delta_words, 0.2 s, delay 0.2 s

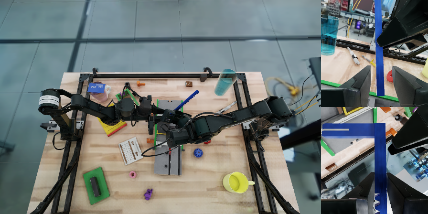R 64 744 316, -35 57 74, -83 -56 5, 13. L 19 769 315, 99 9 6, 8 -21 -97, 23. Camera 937, -1 91 42, 100 1 0

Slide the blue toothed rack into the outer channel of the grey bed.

R right 0 close 13 L right 10 away 1 tipaway 0
